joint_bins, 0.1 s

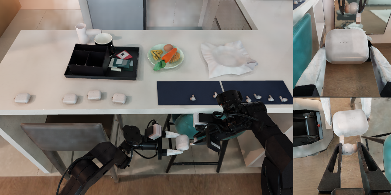R joints 11 120 -108 69 35 -70, 341 -171 84, 4 59 -81, 99 -10 -3, 23. L joints -38 149 -73 -81 -51 -10, 350 -115 36, 0 -100 4, -100 0 3, 60. Camera 1 2 749, 62 1 -79, 4 -100 1

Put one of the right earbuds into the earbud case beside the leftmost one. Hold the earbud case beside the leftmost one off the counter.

128 128 129 128 128 128 0 127 129 126 129 128 127 48
